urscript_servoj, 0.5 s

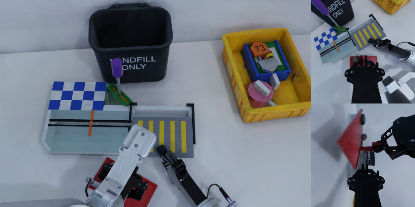R joints 53 43 -108 -97 -14 32 -44, 480 -45 71, 85 52 0, 0 0 100, 6. L joints -81 36 99 -121 -111 25 65, 430 20 107, 64 -24 -73, -49 -86 -15, 8. Camera 203 -19 744, 51 -2 -86, -4 -100 0
servoj([0.9297, 0.7530, -1.8785, -1.6939, -0.2446, 0.5592, -0.7673]) # right
rq_move(233) # right
servoj([-1.4155, 0.6261, 1.7222, -2.1129, -1.9320, 0.4395, 1.1270]) # left
rq_move(226) # left

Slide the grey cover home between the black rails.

servoj([0.9284, 0.7525, -1.8785, -1.6934, -0.2448, 0.5603, -0.7696]) # right
rq_move(255) # right
servoj([-1.5531, 0.6870, 1.6211, -2.1002, -2.0279, 0.5846, 1.0152]) # left
rq_move(255) # left
